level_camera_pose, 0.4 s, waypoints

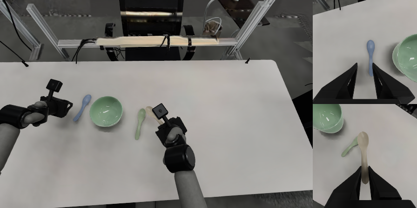R 55 630 169, -24 85 46, 82 -7 57, 18. L -379 673 279, 14 85 52, 97 0 -26, 39. Base. Camera 772, 3 92 39, 100 -4 0
R514657292476585546582493557018 L405668320514585552597500474039 B500500500

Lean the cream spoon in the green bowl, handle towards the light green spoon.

R493654292467590528559496581000 L405668320513585552597501474040 B500500499
